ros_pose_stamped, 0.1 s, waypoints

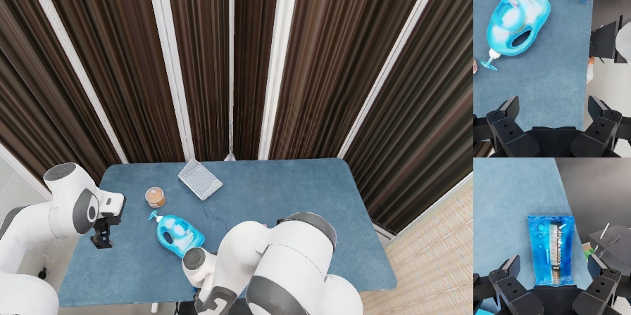R 208 70 37, 0 0 -100, -95 32 0, 85. L 316 355 328, -4 -1 -100, -100 -2 4, 85. Camera -42 -60 1115, 65 -1 -76, -4 -100 -1
right_pose: {position: {x: 0.2077, y: 0.0700, z: 0.0373}, orientation: {x: -0.581, y: 0.814, z: 0.001, w: 0.001}}
right_gripper: {position: 0.0848}
left_pose: {position: {x: 0.3164, y: 0.3545, z: 0.3283}, orientation: {x: 0.714, y: -0.700, z: -0.011, w: 0.019}}
left_gripper: {position: 0.0849}

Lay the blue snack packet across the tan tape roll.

right_pose: {position: {x: 0.2095, y: 0.0659, z: 0.0233}, orientation: {x: -0.603, y: 0.798, z: 0.000, w: 0.003}}
right_gripper: {position: 0.0847}
left_pose: {position: {x: 0.3157, y: 0.3547, z: 0.3281}, orientation: {x: 0.714, y: -0.700, z: -0.011, w: 0.018}}
